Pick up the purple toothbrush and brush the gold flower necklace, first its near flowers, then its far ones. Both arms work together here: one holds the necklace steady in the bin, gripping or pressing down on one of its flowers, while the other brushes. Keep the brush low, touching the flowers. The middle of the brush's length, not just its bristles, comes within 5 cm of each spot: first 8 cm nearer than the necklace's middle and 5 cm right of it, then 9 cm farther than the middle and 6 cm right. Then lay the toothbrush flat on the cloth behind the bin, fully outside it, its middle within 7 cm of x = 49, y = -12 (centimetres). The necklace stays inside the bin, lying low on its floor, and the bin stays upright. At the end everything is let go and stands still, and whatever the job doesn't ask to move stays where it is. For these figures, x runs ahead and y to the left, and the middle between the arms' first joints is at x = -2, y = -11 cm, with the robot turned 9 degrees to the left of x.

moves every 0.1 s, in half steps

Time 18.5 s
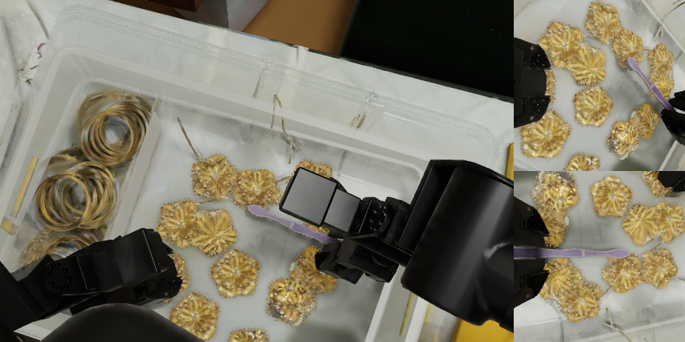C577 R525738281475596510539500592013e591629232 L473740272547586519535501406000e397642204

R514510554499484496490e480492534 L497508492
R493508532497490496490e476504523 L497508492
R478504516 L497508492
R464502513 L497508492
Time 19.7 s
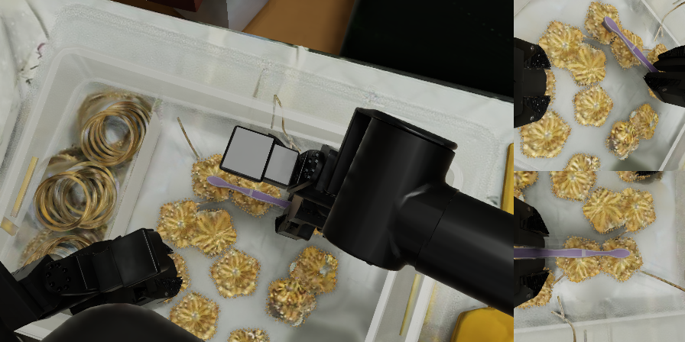C577 R513739290478597508533500594013e577632242 L473740272547586519535501406000e397642204

R548502483 L497508492
R530502488 L497508492
R529502491 L497508492
R527500491 L497508492
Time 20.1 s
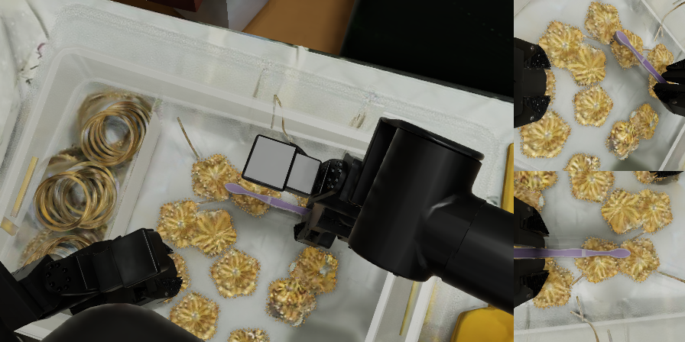C577 R519739288479597508533500594013e581631240 L473740272547586519535501406000e397642204

R533502490497500496490 L497508492
R523500492 L497508492
R519500493 L497508492
R521502492e512504486 L497508492
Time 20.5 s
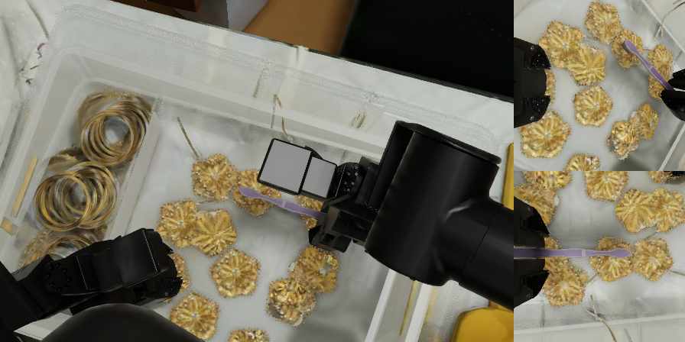C577 R523739287480598507533500595013e584630239 L473740272547586519535501406000e397642204

R519502493 L497508492
R516502489 L497508492
R517502491 L497508492
R513502494 L497508492
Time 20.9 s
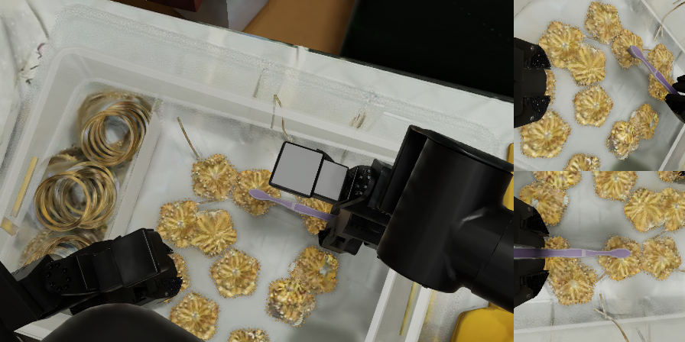C577 R526739286480598507533500594013e586630237 L473740272547586519535501406000e397642204

R508502497 L497508492
R503502495 L497508492
R503502495 L497508492
R504502497 L497508492
R504502497 L497508492
R504502497 L497508492
R503502495 L497508492
R505502495 L497508492
R504502497 L497508492
R504502497 L497508492
R504502497 L497508492
R504502497 L497508492
R504502497 L497508492
R504502497 L497508492
L497508492
L497508492
L497508492
R502478500502500500490 L497490492
R504456501504500501490 L497472494
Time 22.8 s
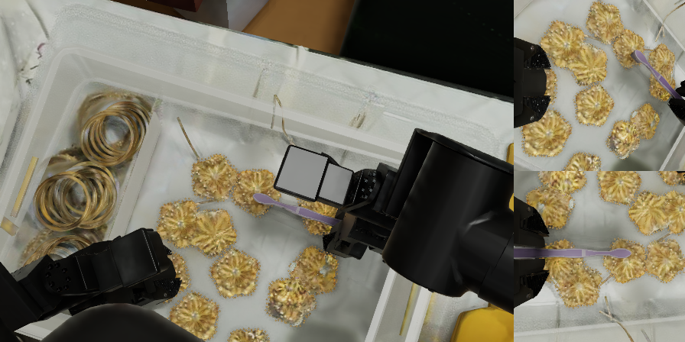C577 R527737285481598506533500594013e588628236 L473739271547587518535501406000e396641204

R504420511507500505490 L498438500
R505396517509498506490 L497416505
R512390530512496508490 L476414500500500498523
R515394536512496510490 L455422496500500498523
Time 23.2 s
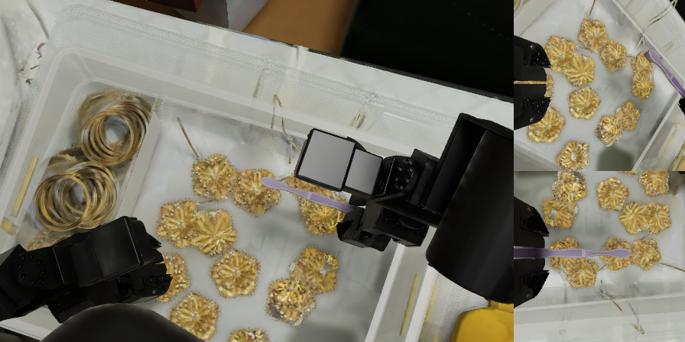C577 R530718287476597511532497595013e597621234 L470723272547586518535500406009e391636202

R528430552509498505490 L442444494500500502540
R532464563508498501490 L448456493500500502533
R536482563506500499490e503486508 L452464490498500500523
R539490560e499492508 L462470494500500498523
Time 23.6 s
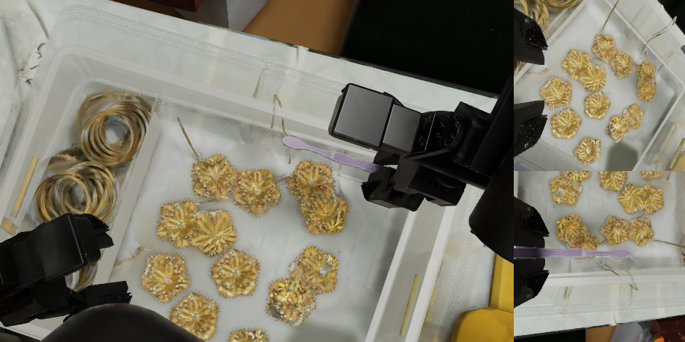C577 R537711298475596514531494595013e600616235 L460715271547587518535500406046e384628198

R540494566504500499490 L471478495500500500516
R539496568506500499490 L477480494498500500511
R536498565 L487488496
R538498564504498497490 L496496499
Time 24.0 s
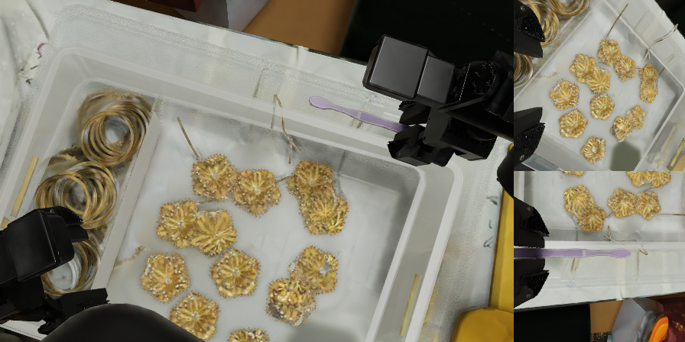C577 R545711311476596516531492595013e599614237 L456712270546587518535500406060e382625196

R540496566
R538510562504500499490
R535526561506500499490
R531530549
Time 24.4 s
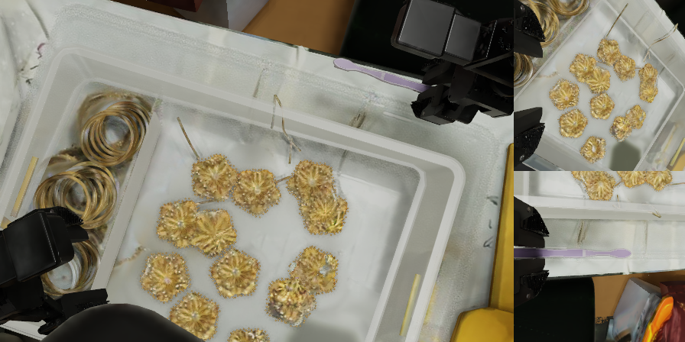C577 R553714323476595519530488595013e596614241 L456712270547587517535500406060e382624196

R516548523
R505564507
R499574496
R500570498
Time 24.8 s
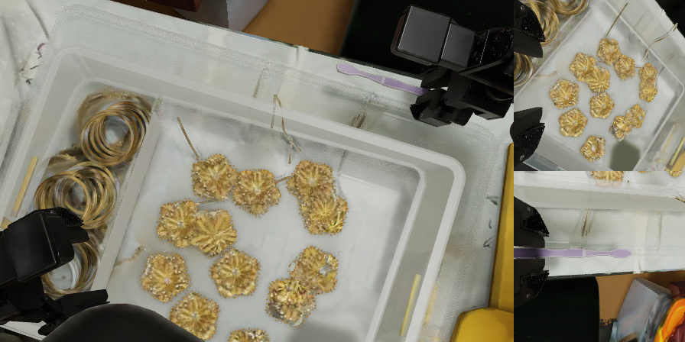C577 R554726325476595519530488595013e590619243 L456712270547587517535500406060e382624196

R500562498e464538500
R498552498e467534498
R493542497
R494520501
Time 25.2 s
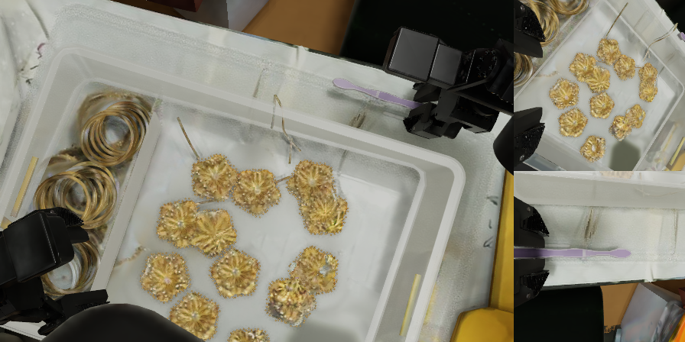C577 R554736324477595519530489595013e584625243 L456712270547587517535500406060e382624196

R499516504
R497516507
R494518503
R494516503
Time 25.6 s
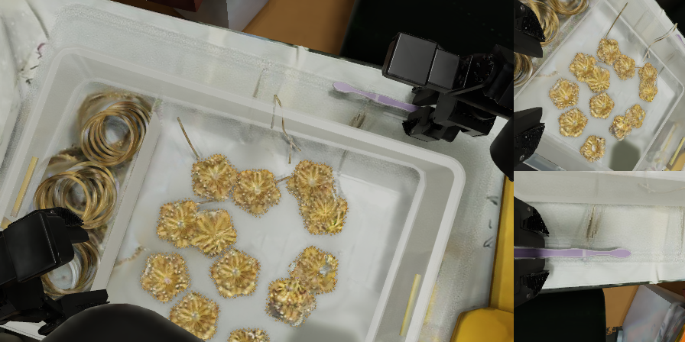C577 R554740324477595519530489595013e581627244 L456712270547587517535500406060e382624196

R494508503
R496508503
R497512505
R494514503
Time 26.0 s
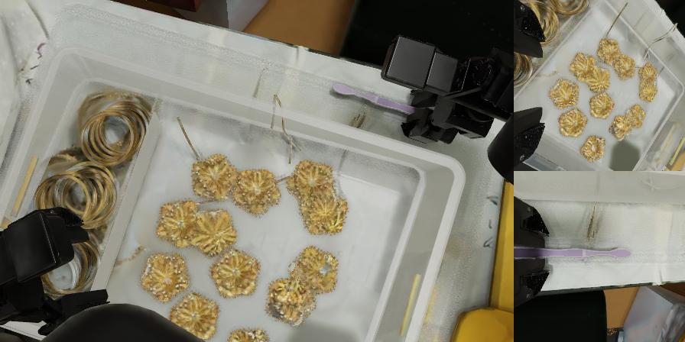C577 R554742324477595519530488595013e579628244 L456712270547587517535500406060e382624196

R494512503
R496506503
R496500503
R495498505
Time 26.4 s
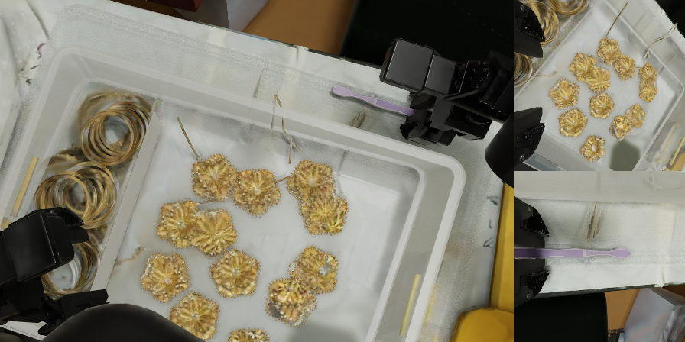C577 R554743324477595519530489595013e578628245 L456712270547587517535500406060e382624196

R495498505
R495498505
R492498503
R492498503
R495498505
R494498503
R494498503
R494498503
R494498503
R494498503
R495498505502500500518
R497498505502500500518
R496498503500498500515
R496498503500498500506
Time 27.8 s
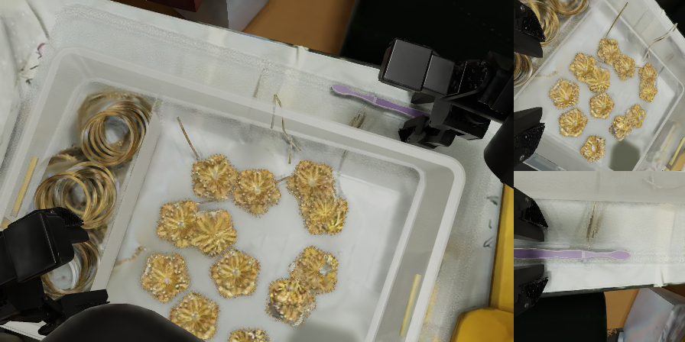C577 R554744324477595519530488595029e578629245 L456712270547587517535500406060e382624196

R496498503
R492498503
R495498505
R495496505
R494474503
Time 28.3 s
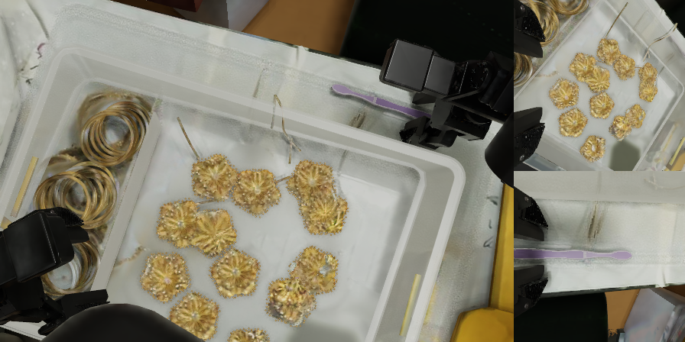C577 R554743324477595519530489595029e579628244 L456712270547587517535500406060e382624196

R494452503
R501420506502500502505
R505400503502500502505
R515390503502498502511
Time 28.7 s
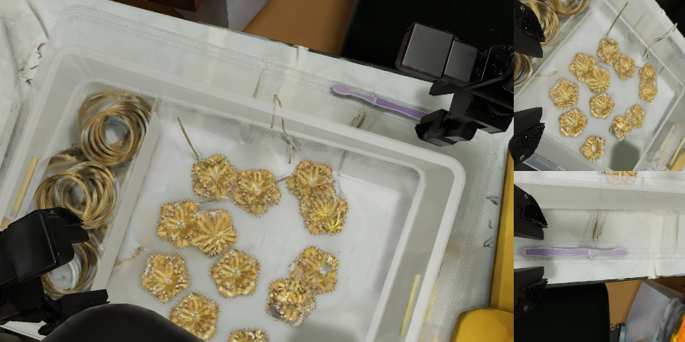C577 R558728322478596519531489594034e590622241 L456712270547587517535500406060e382624196

R514390501502496502509
R514412501504498501509
R509432503504498501506e531478480
R500464500
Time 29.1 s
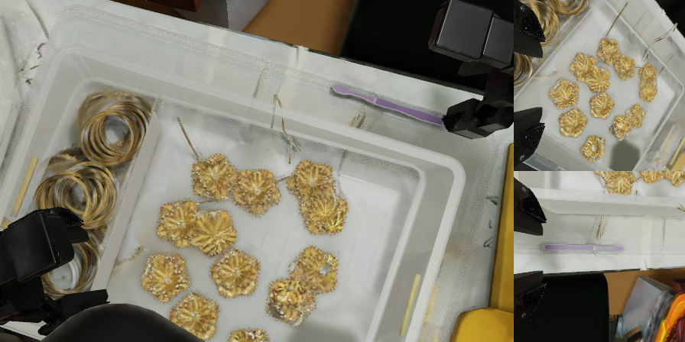C577 R562713322477595520530488595044e599615237 L456712270547587517535500406060e382624196

R494486503
R494498501
R496498501
R496498503
R496498503
R496498503
R496498503
R496498503
R496498503
R496498503
R496498503
R496498503
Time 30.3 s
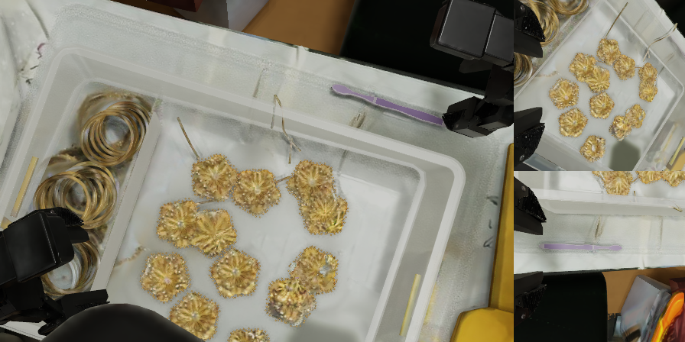C577 R561712322477595520530488595045e599615237 L456712270547587517535500406060e382624196

hold
hold
hold
hold
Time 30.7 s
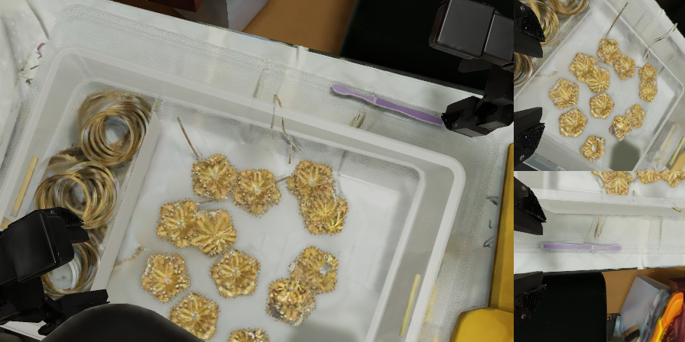C577 R561712322477595520530488595045e599615237 L456712270547587517535500406060e382624196

hold
hold
hold
hold
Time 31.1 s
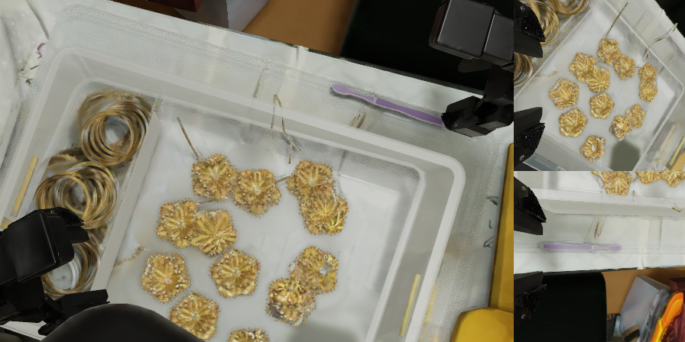C577 R561712322477595520530488595045e599615237 L456712270547587517535500406060e382624196

hold
hold
hold
hold
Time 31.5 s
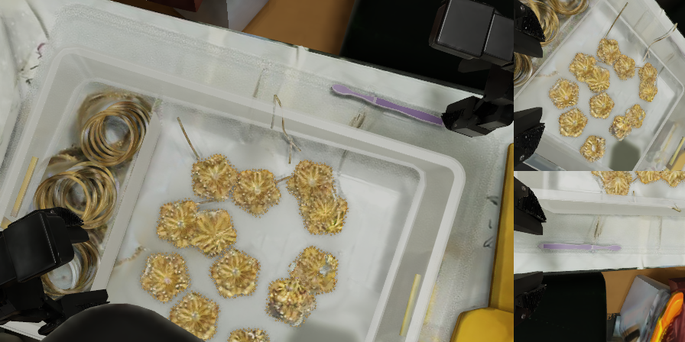C577 R561712322477595520530488595045e599615237 L456712270547587517535500406060e382624196

done
